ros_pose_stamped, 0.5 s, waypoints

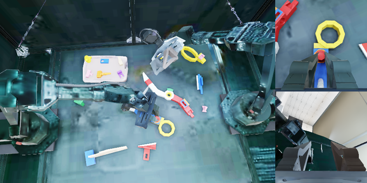R 129 -75 247, -83 46 32, 2 -54 84, 44. L 3 -65 46, -21 -47 -86, -91 42 0, 13. Camera -168 27 795, 37 -3 -93, -9 -100 -1
right_pose: {position: {x: 0.1295, y: -0.0750, z: 0.2467}, orientation: {x: 0.405, y: -0.420, z: -0.777, w: 0.235}}
right_gripper: {position: 0.0444}
left_pose: {position: {x: 0.0025, y: -0.0645, z: 0.0462}, orientation: {x: 0.521, y: -0.811, z: 0.145, w: 0.224}}
left_gripper: {position: 0.0132}

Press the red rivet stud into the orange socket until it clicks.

right_pose: {position: {x: 0.1295, y: -0.0750, z: 0.2466}, orientation: {x: 0.405, y: -0.420, z: -0.777, w: 0.234}}
left_pose: {position: {x: 0.0027, y: -0.0639, z: 0.0349}, orientation: {x: 0.521, y: -0.810, z: 0.146, w: 0.224}}
left_gripper: {position: 0.0000}
